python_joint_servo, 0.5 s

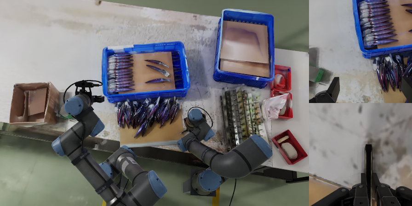R joints -54 -92 -143 -35 90 96, 349 -210 17, 0 0 -100, -87 -50 0, 11. L joints -44 -53 -109 -84 70 40, 375 366 450, 52 3 -86, 2 -100 -2, 88. Camera -122 2 1629, 38 2 -93, 6 -100 0
right.servo_j([-0.935, -1.600, -2.499, -0.615, 1.569, 1.668])
right.gripper.move(0.011)
left.servo_j([-0.776, -0.923, -1.910, -1.459, 1.219, 0.690])
left.gripper.move(0.088)

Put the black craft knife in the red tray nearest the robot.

right.servo_j([-0.935, -1.525, -2.469, -0.718, 1.570, 1.668])
right.gripper.move(0.000)
